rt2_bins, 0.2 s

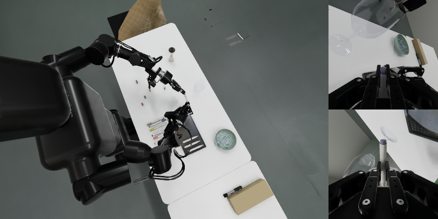R 520 -37 98, 74 58 -35, -64 44 -63, 11. L 517 35 146, 51 -73 -46, -24 -63 74, 12. Camera 266 -243 1012, 11 25 -96, 91 -41 0

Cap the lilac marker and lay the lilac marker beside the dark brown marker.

0 128 128 128 128 128 128 244 129 126 126 128 128 128 255
